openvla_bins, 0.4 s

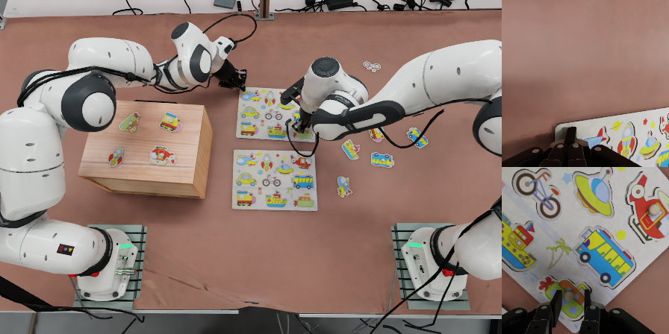R 198 -145 1104, 2 31 95, 76 -62 19, 29. L -31 -312 1180, 52 27 81, 85 -16 -50, 0. Camera 1041, -2 -31 -95

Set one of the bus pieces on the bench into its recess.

192 129 121 129 138 158 84 128 128 128 128 128 128 0
